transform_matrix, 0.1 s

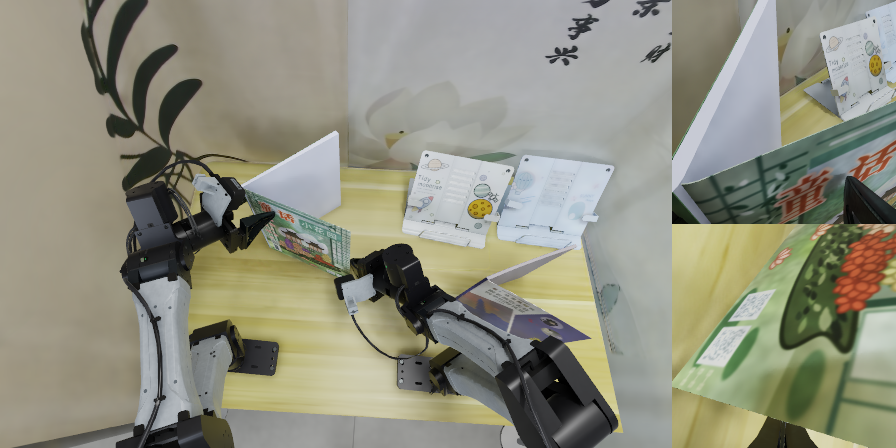R 220 -18 48, 47 63 -61, 61 27 75, 0. L 255 175 241, 65 -68 -33, -70 -71 7, 61. Camera -34 13 863, 39 2 -92, 9 -100 2
right matrix: -0.637 0.609 0.473 0.220 0.726 0.268 0.633 -0.018 0.259 0.746 -0.613 0.048; gripper: 0.000
left matrix: 0.280 -0.704 0.653 0.255 -0.182 -0.706 -0.684 0.175 0.943 0.073 -0.325 0.241; gripper: 0.061

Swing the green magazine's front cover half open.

right matrix: -0.490 0.662 0.567 0.223 0.831 0.159 0.533 -0.049 0.263 0.732 -0.628 0.046
left matrix: 0.288 -0.701 0.653 0.244 -0.175 -0.709 -0.683 0.167 0.941 0.083 -0.327 0.239; gripper: 0.062
